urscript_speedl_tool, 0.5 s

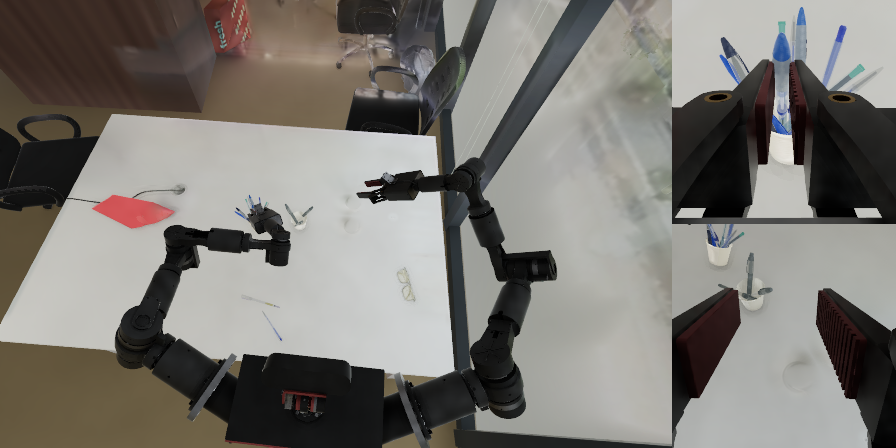R 119 1005 692, -64 67 38, 52 1 86, 47. L -298 1208 722, -42 66 63, 87 8 49, 9. Camera 1367, 2 88 48, 100 -2 0

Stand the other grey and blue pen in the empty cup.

speedl(in_tool([0.000, 0.000, 0.000, 0.00, 0.00, 0.00]), a=5) # right
rq_move(109) # right
speedl(in_tool([-0.007, 0.001, -0.004, 0.01, -0.02, 0.00]), a=5) # left
rq_move(243) # left
